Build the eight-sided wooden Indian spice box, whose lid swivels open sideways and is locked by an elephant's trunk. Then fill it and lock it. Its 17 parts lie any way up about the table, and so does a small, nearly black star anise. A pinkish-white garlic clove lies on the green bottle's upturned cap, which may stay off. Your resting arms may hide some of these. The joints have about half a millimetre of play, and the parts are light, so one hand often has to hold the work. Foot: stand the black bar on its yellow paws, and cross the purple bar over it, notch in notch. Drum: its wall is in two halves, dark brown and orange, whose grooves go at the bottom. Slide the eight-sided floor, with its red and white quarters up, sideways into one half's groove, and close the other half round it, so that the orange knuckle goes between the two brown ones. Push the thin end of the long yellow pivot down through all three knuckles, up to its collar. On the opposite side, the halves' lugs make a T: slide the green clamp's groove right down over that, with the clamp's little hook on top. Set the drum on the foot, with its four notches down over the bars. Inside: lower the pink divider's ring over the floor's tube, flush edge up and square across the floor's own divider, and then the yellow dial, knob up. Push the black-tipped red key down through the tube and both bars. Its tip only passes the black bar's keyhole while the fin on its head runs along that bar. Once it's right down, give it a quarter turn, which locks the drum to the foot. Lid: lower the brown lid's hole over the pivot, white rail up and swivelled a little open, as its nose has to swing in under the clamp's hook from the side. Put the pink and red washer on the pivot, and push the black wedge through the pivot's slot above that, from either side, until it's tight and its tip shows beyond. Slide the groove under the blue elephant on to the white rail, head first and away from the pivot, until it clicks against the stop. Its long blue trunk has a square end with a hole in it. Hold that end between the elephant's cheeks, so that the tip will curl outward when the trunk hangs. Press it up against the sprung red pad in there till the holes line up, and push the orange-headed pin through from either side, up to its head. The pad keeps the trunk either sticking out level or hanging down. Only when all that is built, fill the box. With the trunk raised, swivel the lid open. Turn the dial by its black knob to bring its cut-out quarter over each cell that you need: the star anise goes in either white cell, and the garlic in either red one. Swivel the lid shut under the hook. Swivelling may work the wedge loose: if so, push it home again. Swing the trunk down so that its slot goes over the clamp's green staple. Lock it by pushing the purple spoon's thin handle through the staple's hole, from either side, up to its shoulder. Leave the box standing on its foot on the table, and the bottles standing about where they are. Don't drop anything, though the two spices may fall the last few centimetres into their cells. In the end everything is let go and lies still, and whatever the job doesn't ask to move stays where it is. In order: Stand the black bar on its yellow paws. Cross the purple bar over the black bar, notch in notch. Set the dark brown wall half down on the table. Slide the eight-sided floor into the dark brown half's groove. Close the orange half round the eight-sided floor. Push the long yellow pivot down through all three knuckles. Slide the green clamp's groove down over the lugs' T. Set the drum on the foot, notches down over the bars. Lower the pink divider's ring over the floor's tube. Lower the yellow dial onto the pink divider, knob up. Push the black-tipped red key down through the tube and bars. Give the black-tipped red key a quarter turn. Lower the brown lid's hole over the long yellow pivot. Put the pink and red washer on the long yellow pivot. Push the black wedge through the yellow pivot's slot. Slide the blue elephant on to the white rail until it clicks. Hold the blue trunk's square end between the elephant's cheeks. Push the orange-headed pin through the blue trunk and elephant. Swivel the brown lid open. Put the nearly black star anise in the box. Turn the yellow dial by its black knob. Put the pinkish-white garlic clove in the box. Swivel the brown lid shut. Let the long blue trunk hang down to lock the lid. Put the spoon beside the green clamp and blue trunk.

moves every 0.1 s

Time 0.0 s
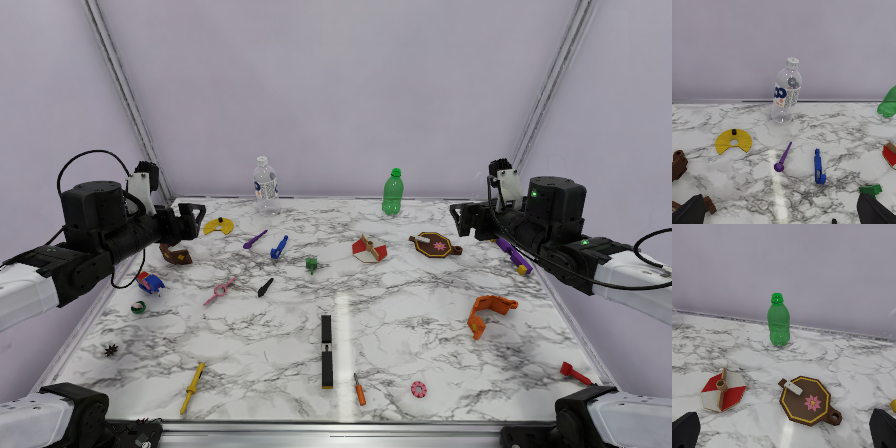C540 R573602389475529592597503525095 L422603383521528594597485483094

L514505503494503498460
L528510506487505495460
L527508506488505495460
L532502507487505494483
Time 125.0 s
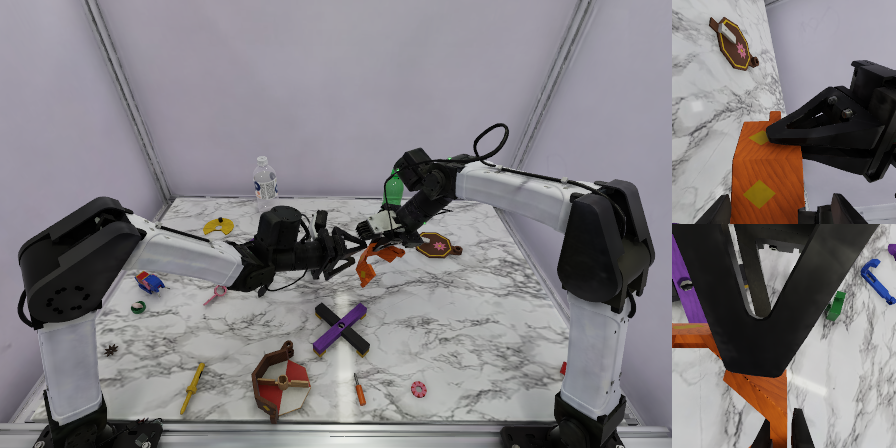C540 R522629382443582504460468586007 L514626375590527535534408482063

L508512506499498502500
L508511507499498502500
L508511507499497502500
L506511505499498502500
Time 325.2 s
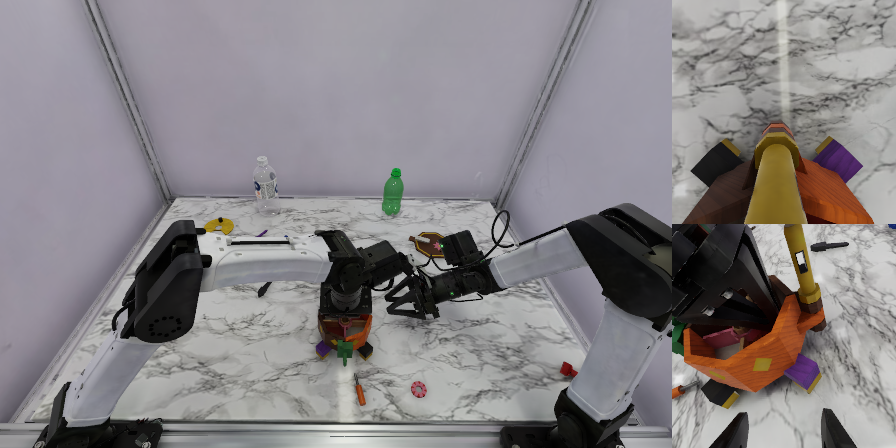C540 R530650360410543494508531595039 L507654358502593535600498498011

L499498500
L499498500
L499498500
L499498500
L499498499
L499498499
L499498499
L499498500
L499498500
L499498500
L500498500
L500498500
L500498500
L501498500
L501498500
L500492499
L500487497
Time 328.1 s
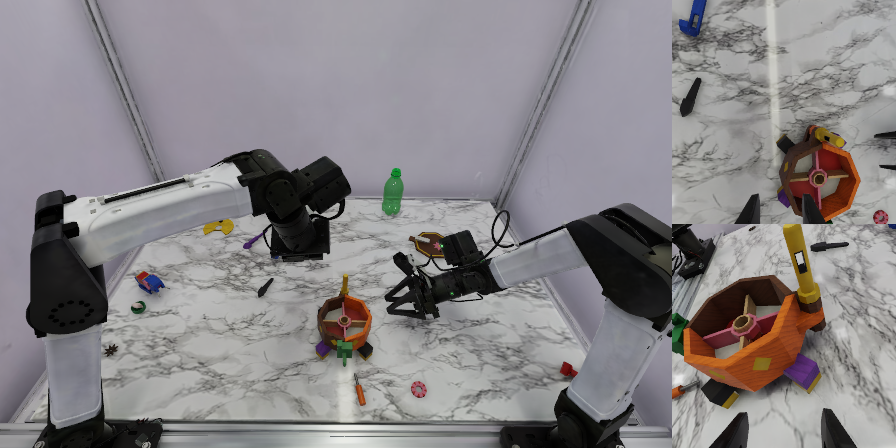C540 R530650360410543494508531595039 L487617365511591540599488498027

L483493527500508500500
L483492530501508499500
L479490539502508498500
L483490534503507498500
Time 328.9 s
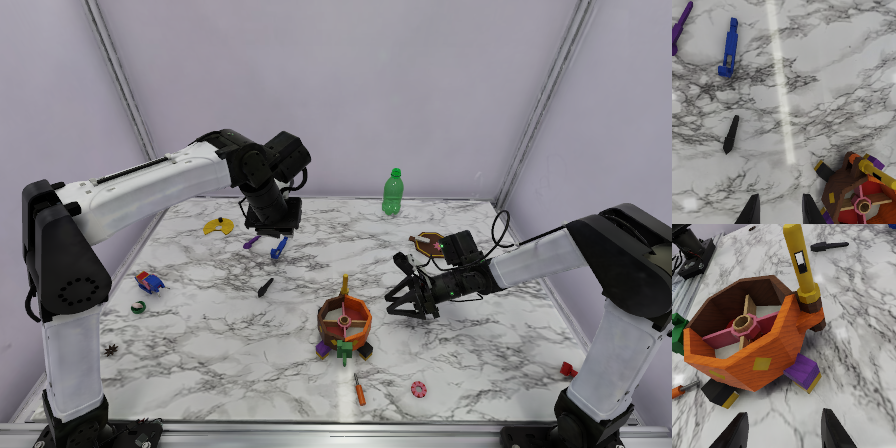C540 R530650360410543494508531595039 L473617382512592537599491490027

L486490539506507496500
L487490539507508497500
L482491544507509497500
L486491540507507497500
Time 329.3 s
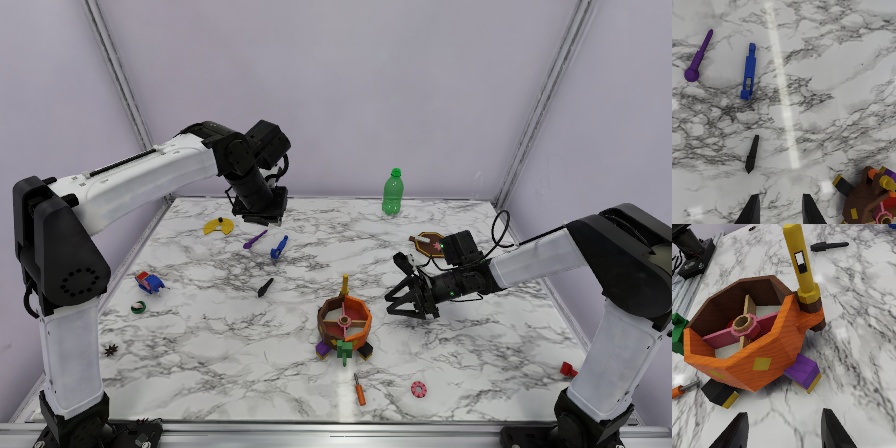C540 R530650360410543494508531595039 L465616390513591539599492486027

L484493540507507497500
L484494539507508497500
L479493543508508497500
L483493538507506497500
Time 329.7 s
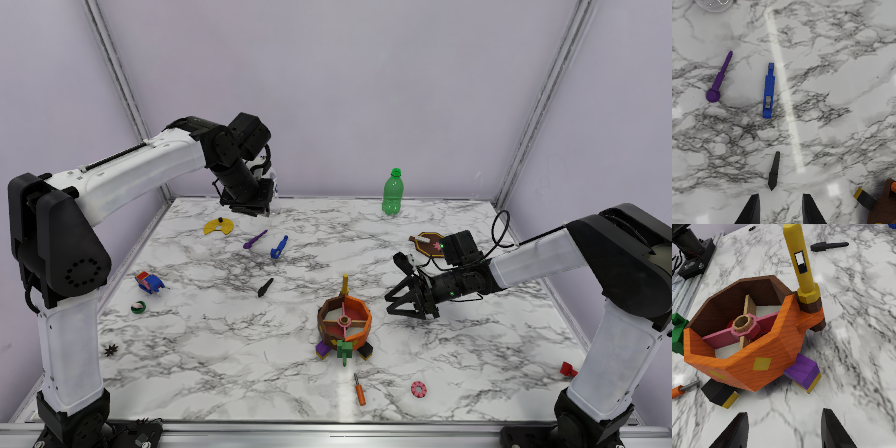C540 R530650360410543494508531595039 L457616398515591540598492482027

L481493538508507498500
L480492538508508498500
L474492541509509498500
L478491537509507498500
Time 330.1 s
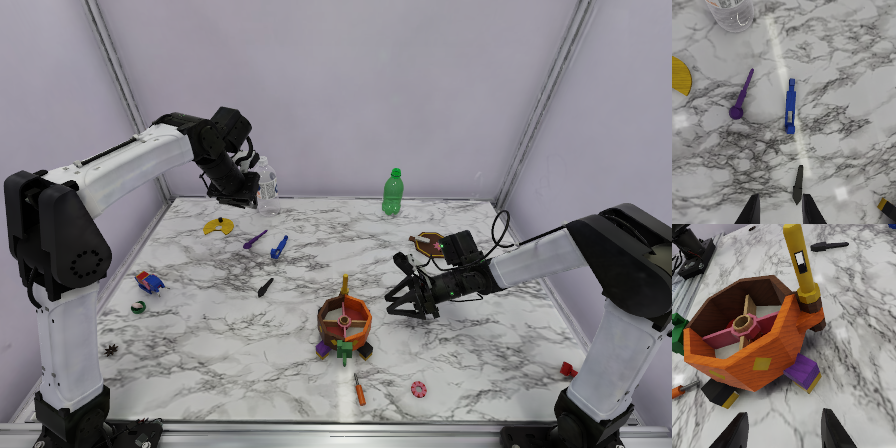C540 R530650360410543494508531595039 L448616405515590542597493479027

L477492536509507498500
L477491535510508499500
L472491538510508499500
L476491535510506499500
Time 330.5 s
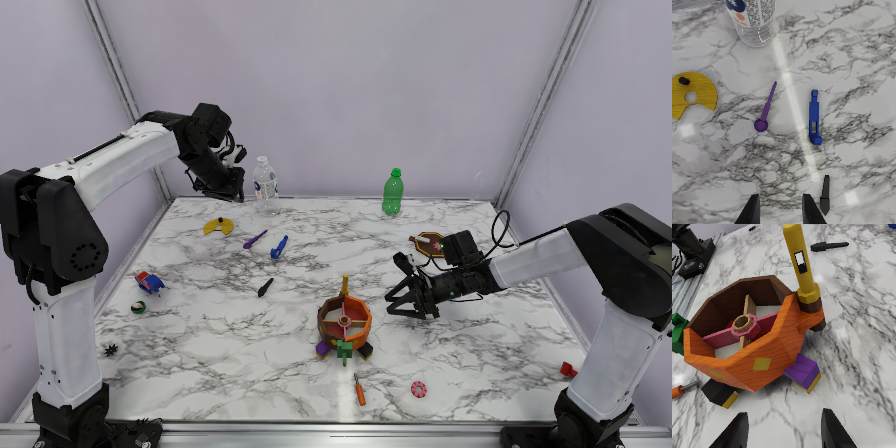C540 R530650360410543494508531595039 L439616412516588544597495475027

L474492535510507499500
L474492534510508499500
L468492536511508500500
L473492533510506499500
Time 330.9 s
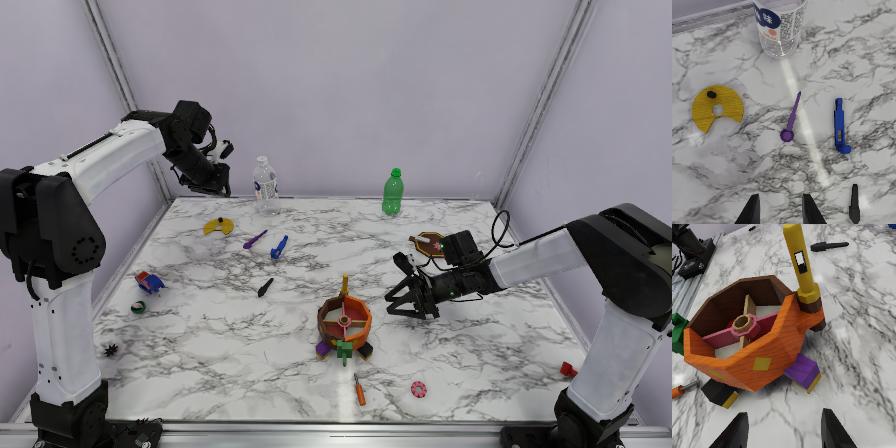C540 R530650360410543494508531595039 L429616417516587547596497472027

L472495533510506500500
L473497534510508500500
L468499537511508501500
L472498532510506500500
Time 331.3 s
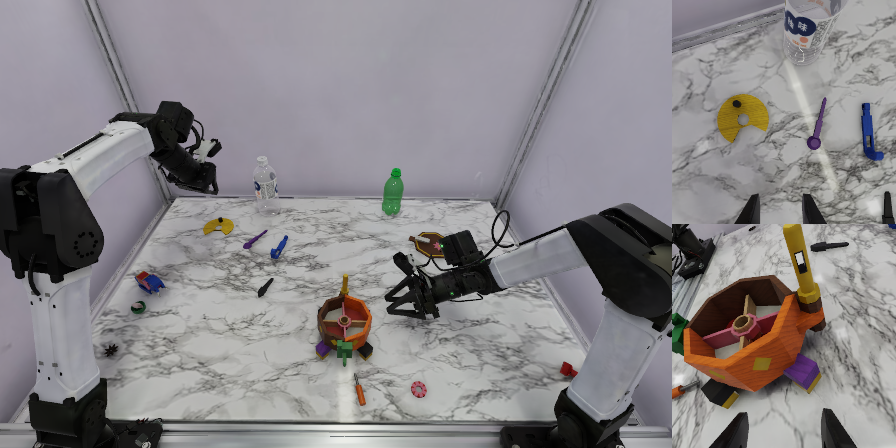C540 R530650360410543494508531595039 L420618423516586549595500469027

L473503533509506501500
L476507534509507500500
L474513538509507501500
L477511532508505500500
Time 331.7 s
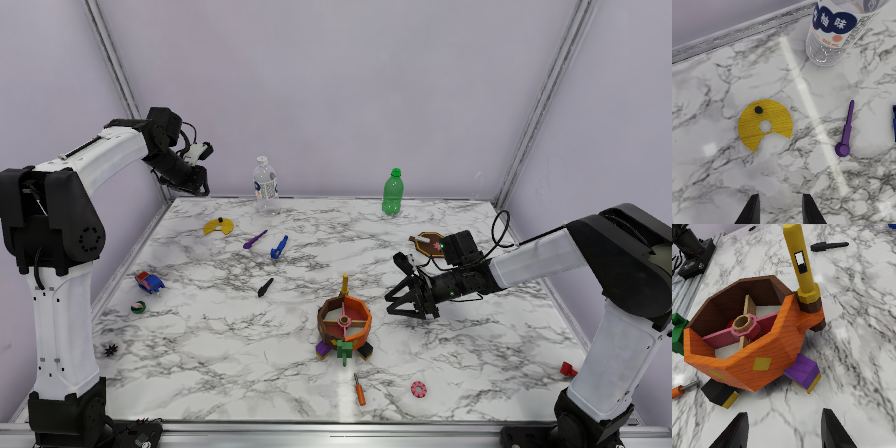C540 R530650360410543494508531595039 L412624428516586549594502466027

L483515531507504500500
L490518532507505499500
L493525535506505499500
L493521531505504498500
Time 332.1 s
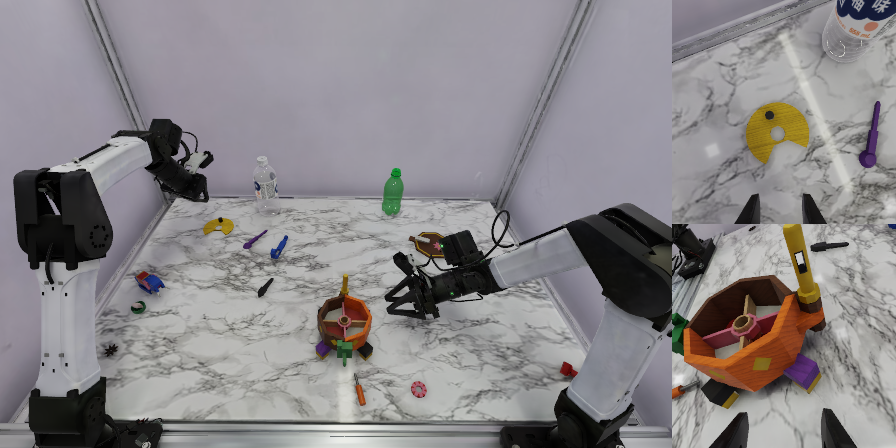C540 R530650360410543494508531595039 L409633433516587548593502464027

L493524529504503498500
L494522527505502498500
L496521528506502498500
L496522526505502498500
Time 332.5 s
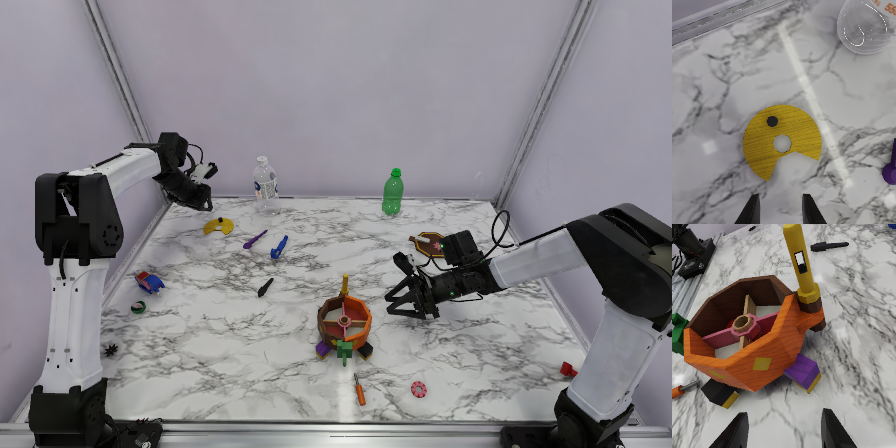C540 R530650360410543494508531595039 L408643437516588545593501464027

L497519525505502498500
L499513524505502498500
L499507523506502498500
L500504521507502498500
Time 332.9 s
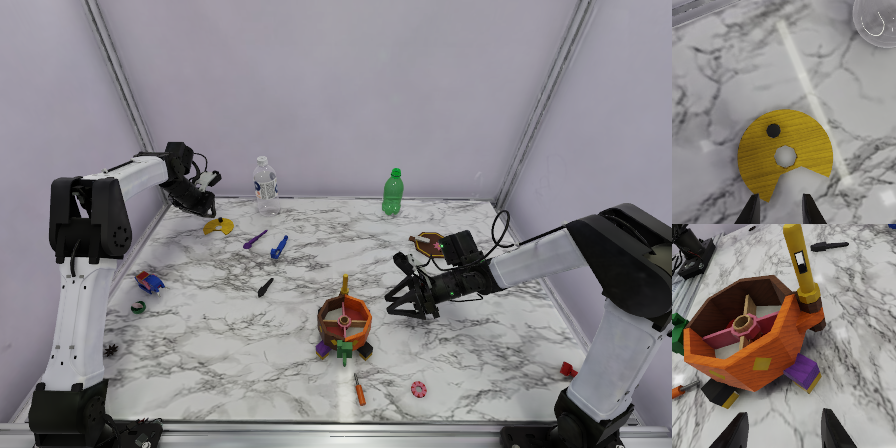C540 R530650360410543494508531595039 L408650439516589543593501464027

L500503519507502498500
L500504518506502498500
L501506517505502498500
L501509516504502498500
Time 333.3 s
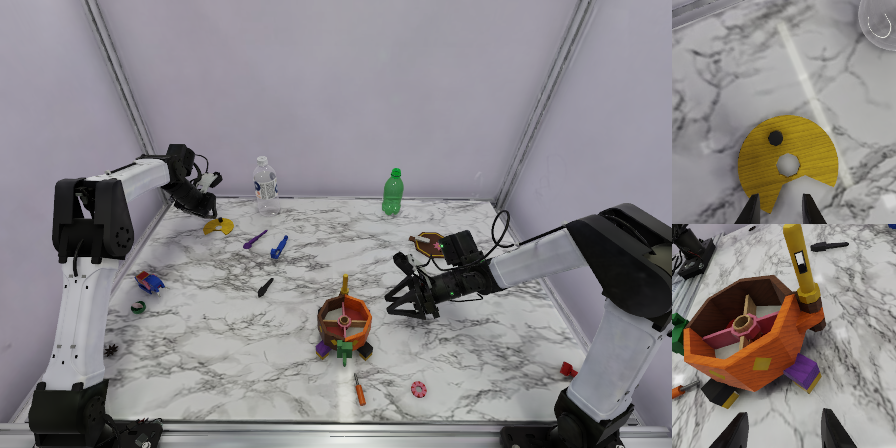C540 R530650360410543494508531595039 L408653440516589543593501464027

L502507517505502498500
L502500517506502498500
L502496516507502498500
L502494516507502498500
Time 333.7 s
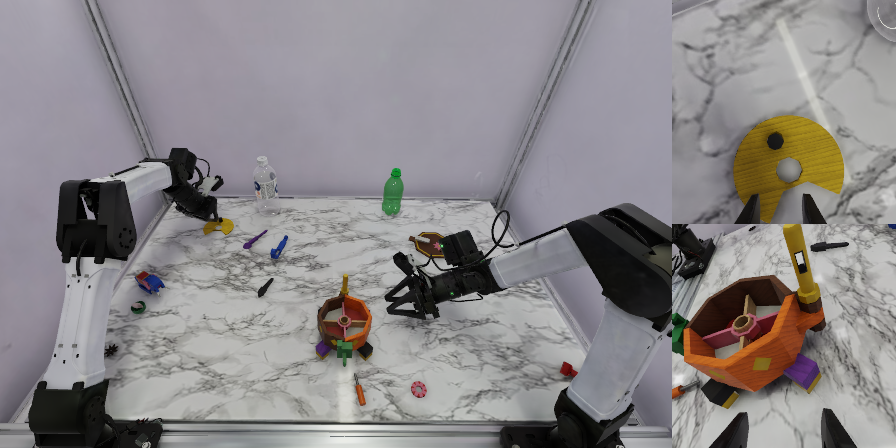C540 R530650360410543494508531595039 L408655441516589543593501464027

L502494515506502498500
L502494514506502498500
L502494514506502498500
L502496512505502498500
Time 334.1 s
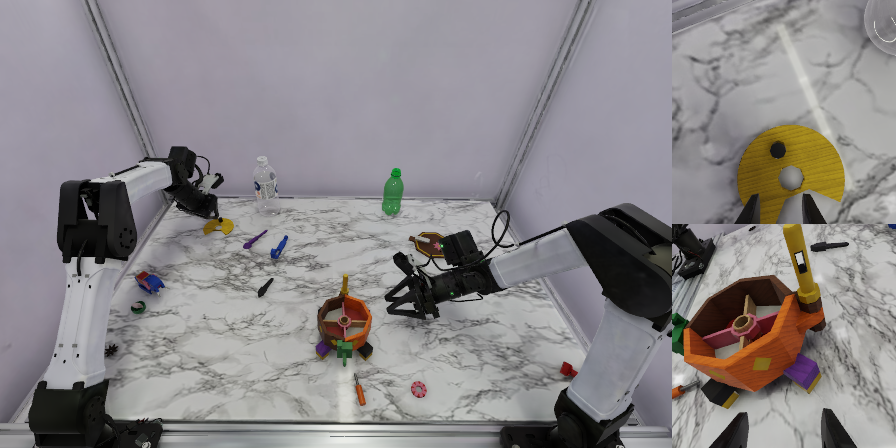C540 R530650360410543494508531595039 L408654443517587545593501463027

L501498508503502499500
L500500505
L499500502
L498499500
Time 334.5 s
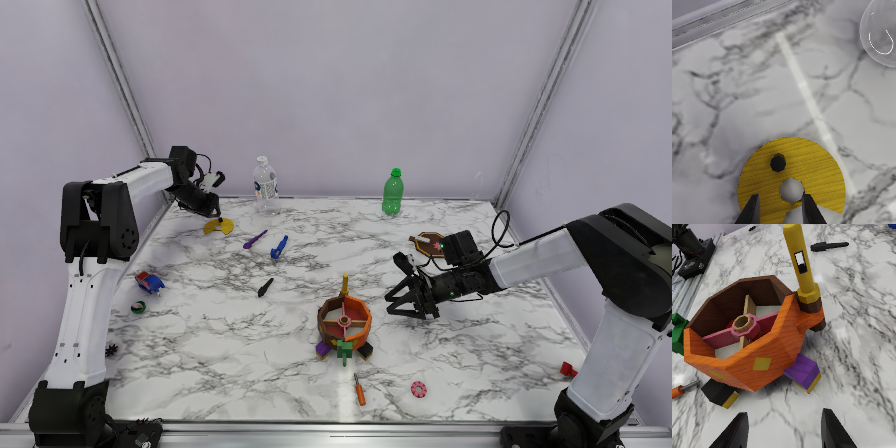C540 R530650360410543494508531595039 L409654445519586547592501462027

L498499499
L498499499
L498499499
L498499499
L498499499
L498499499
L498500499
L498499499
hold
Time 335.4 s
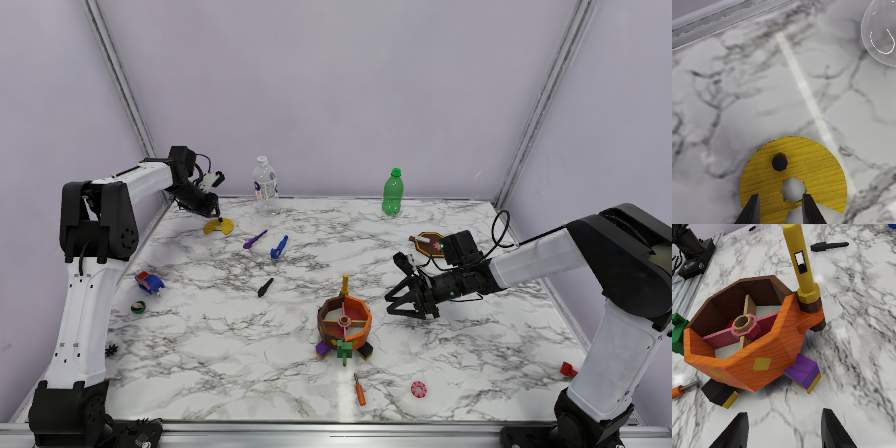C540 R530650360410543494508531595039 L409654445519586547592501462027

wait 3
L501507503
L502512507
L502516510
L502518508
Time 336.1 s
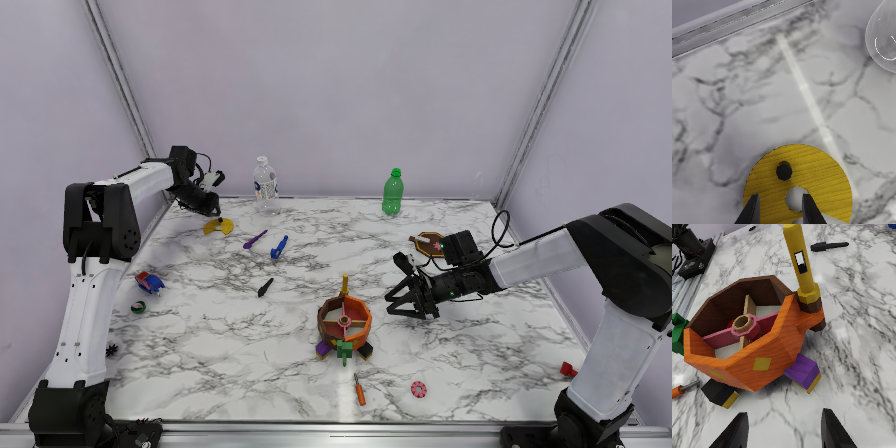C540 R530650360410543494508531595039 L408655447518586548592501462027

L503520506
L503516505
L504513506
L505513506
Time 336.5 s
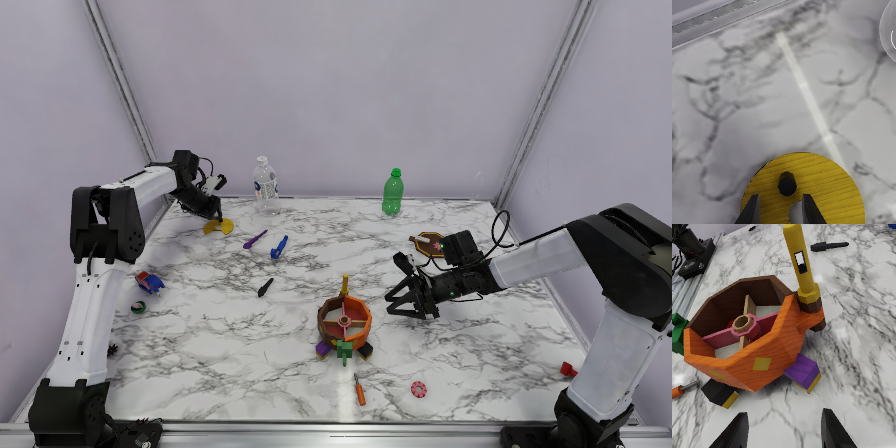C540 R530650360410543494508531595039 L408659448518586547592501462027

L505513506
L506514507
L506512505
L506509503
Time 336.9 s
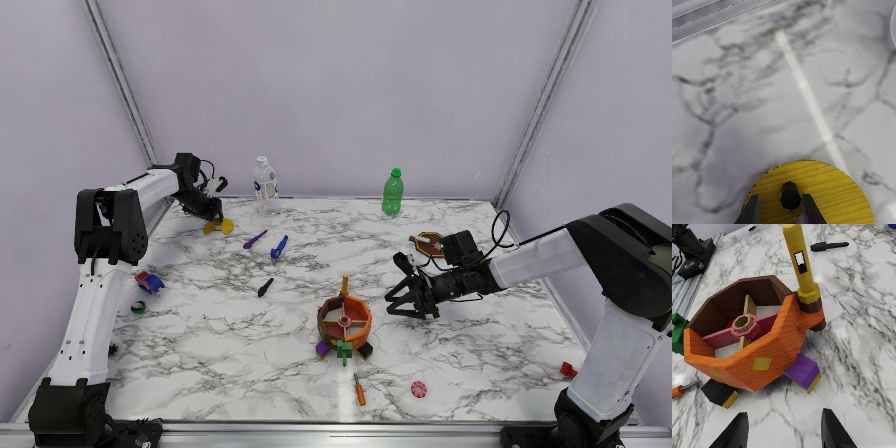C540 R530650360410543494508531595039 L408661449518587547592501462027

L506506503
L506504503
L506505503
L506505503
L506505503
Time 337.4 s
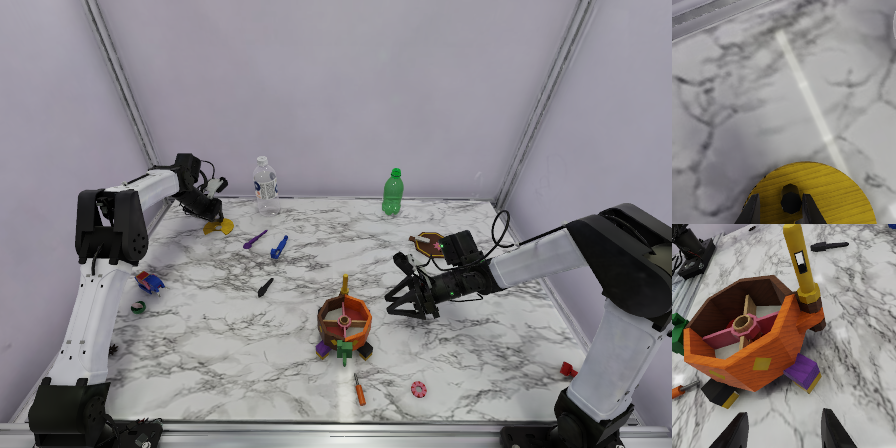C540 R530650360410543494508531595039 L408662449518587547592501462027

L504504502
L502502501
hold
hold
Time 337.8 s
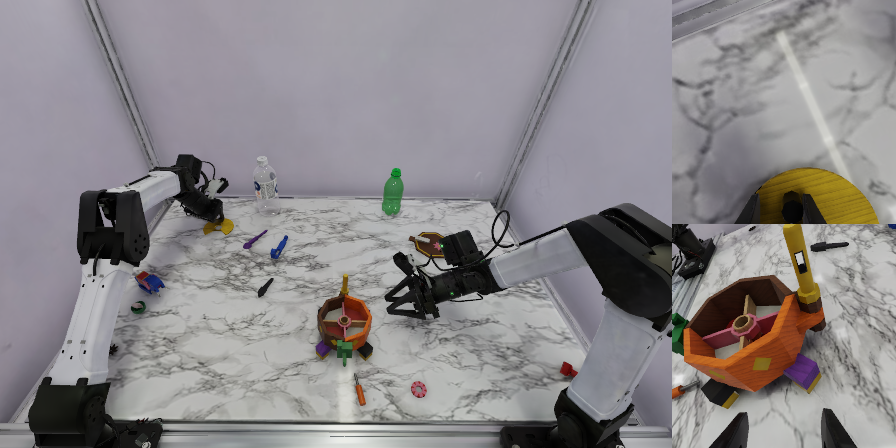C540 R530650360410543494508531595039 L409662450518586547593501462027

hold
L500500499499500500479
L499500499499500500479
L499500499499500500488
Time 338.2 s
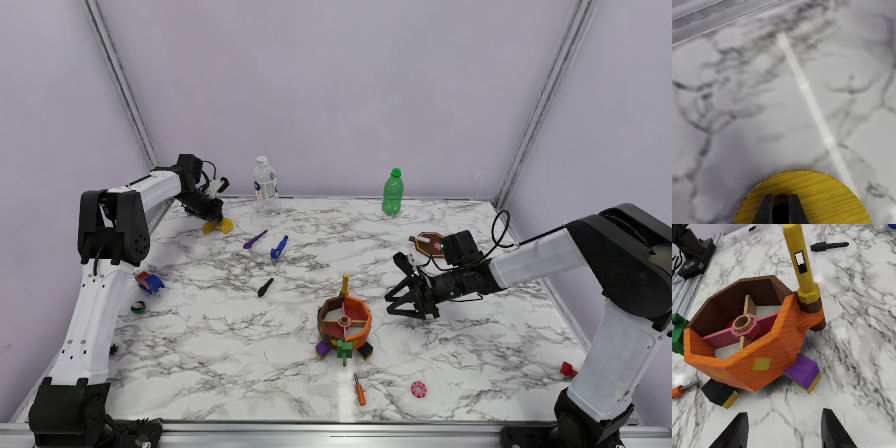C540 R530650360410543494508531595039 L409662450518586548593501462012

L499501498499500500495
L499501498499500500495
L500501498499500500495
L500501498
hold
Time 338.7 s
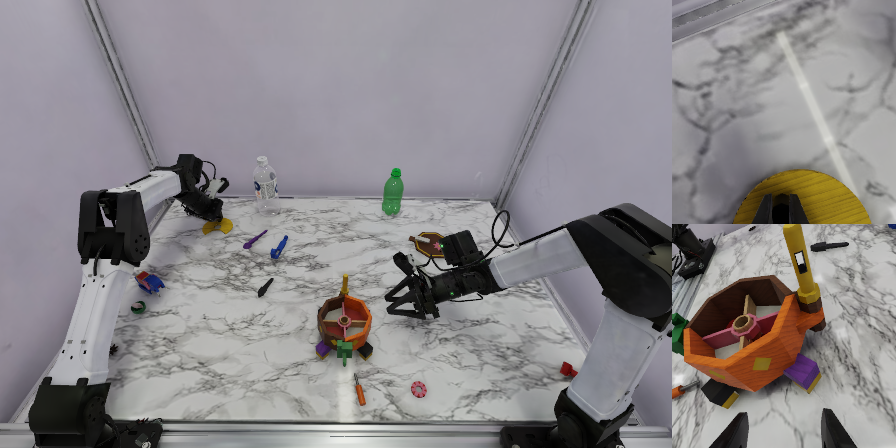C540 R530650360410543494508531595039 L409662450518586547593501462012

hold
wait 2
L500483499
L500467498501501500490
L500444494503501500490
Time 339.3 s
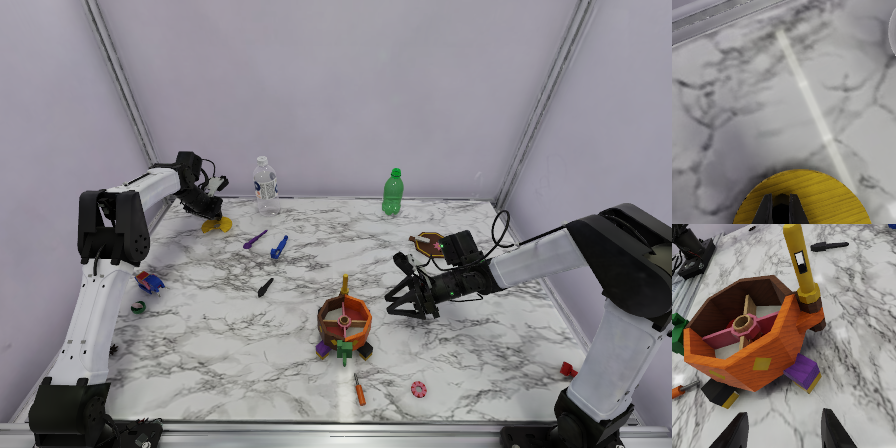C540 R530650360410543494508531595039 L409659449518587547593501462012

L500429490505501500490
L501417482507501500490
L502423487508501500490
L502416486510501500490
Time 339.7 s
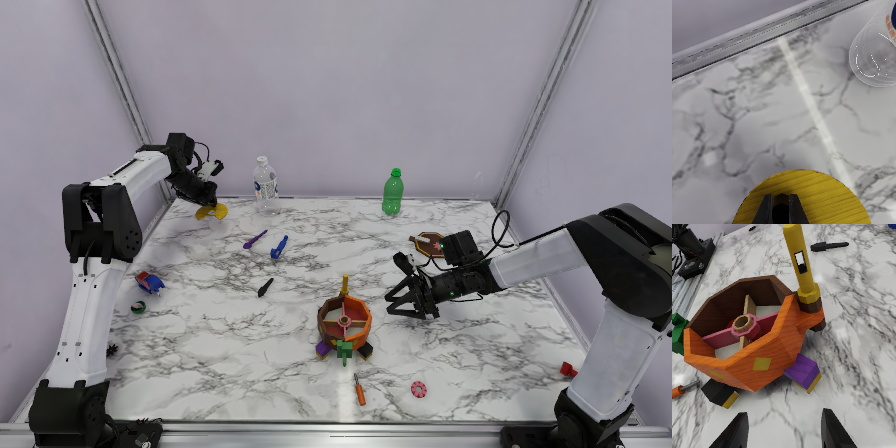C540 R530650360410543494508531595039 L409642447518585550593502462012

L502422480509501499490
L503426472507500499490
L506422465507500499490
L508417461507500499490
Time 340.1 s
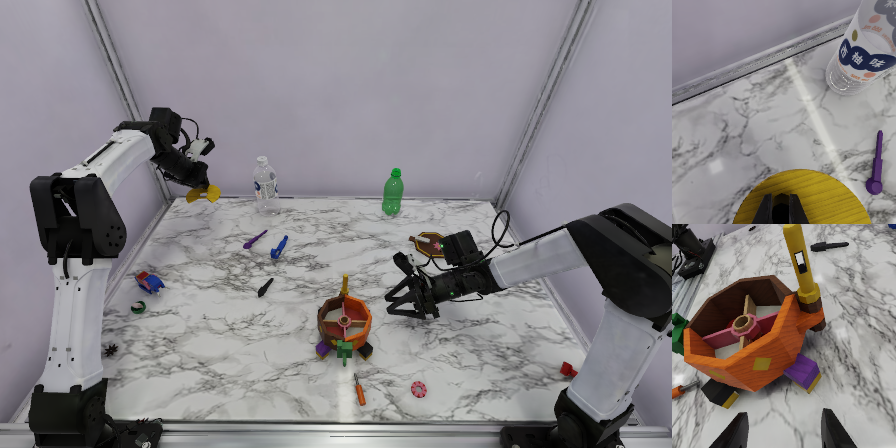C540 R530650360410543494508531595039 L409623441518581555593505463012

L516424457505498498490
L525435453502496497490
L535458456498495496490
L539477460494493495490
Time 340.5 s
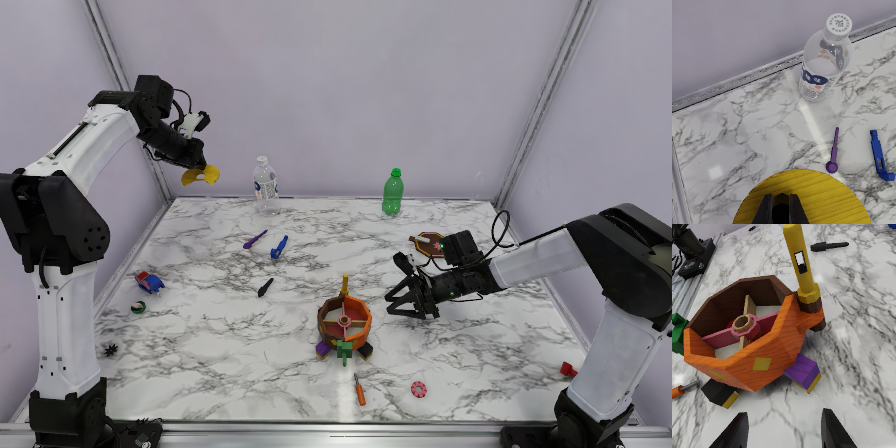C540 R530650360410543494508531595039 L418603430519578559593504464012

L538491465492491495490
L523498475493491496490
L522501477493490496490
L524499477494489496490
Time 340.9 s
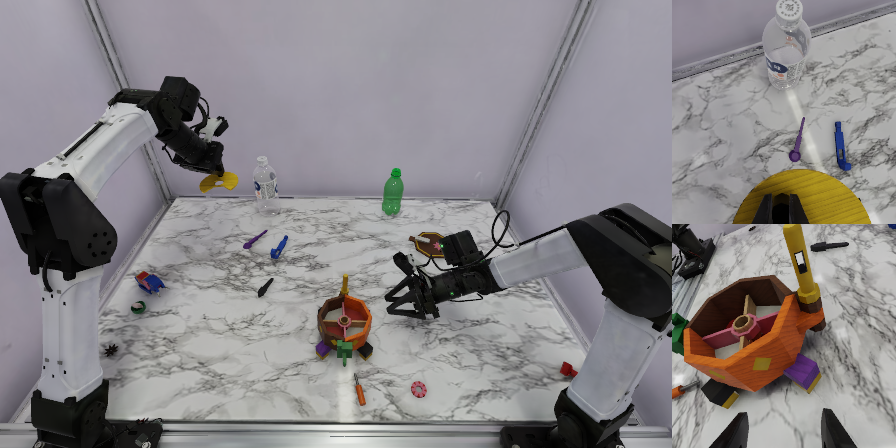C540 R530650360410543494508531595039 L430605423519583553595498469012

L530498475494488496490
L523495479496491497490
L526496477496491498490
L524498476495490498490
